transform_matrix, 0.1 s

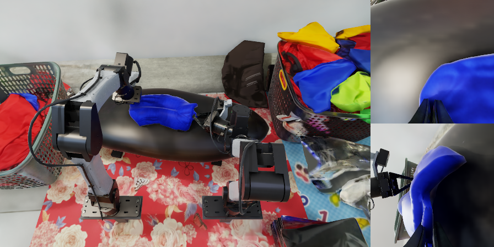R 303 -92 325, 56 80 -22, 11 -34 -93, 9. L 396 170 307, 33 -2 -95, -10 -99 -2, 6. Camera -190 -48 1046, 54 0 -84, 0 -100 0
right matrix: 0.822 0.110 0.558 0.303 -0.497 -0.339 0.799 -0.092 0.277 -0.934 -0.224 0.325; gripper: 0.009
left matrix: 0.939 -0.104 0.326 0.396 -0.104 -0.994 -0.017 0.170 0.326 -0.018 -0.945 0.307; gripper: 0.006

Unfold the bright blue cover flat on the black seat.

right matrix: 0.824 0.114 0.555 0.310 -0.494 -0.334 0.803 -0.090 0.277 -0.936 -0.219 0.324; gripper: 0.000
left matrix: 0.940 -0.102 0.327 0.396 -0.098 -0.995 -0.027 0.175 0.328 -0.007 -0.945 0.304; gripper: 0.000
